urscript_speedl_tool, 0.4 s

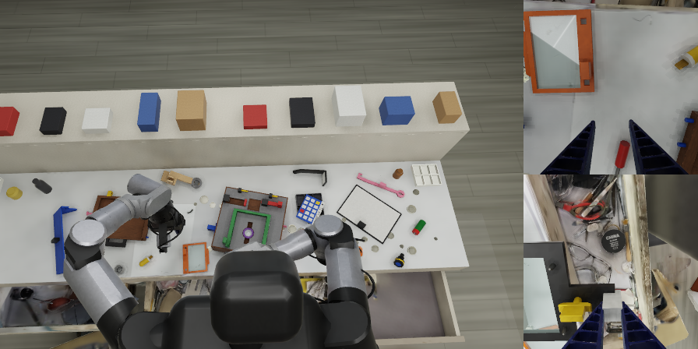R -76 1238 142, -1 100 -6, -11 -6 -99, 18. L -316 1272 350, 4 96 -26, -99 1 -12, 37. Camera 1341, 1 91 42, 100 -1 0

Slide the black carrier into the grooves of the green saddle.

speedl(in_tool([-0.005, -0.003, 0.010, 0.00, 0.01, 0.02]), a=5) # right
rq_move(255) # right
speedl(in_tool([0.000, 0.000, 0.000, 0.00, 0.00, 0.00]), a=5) # left
rq_move(165) # left
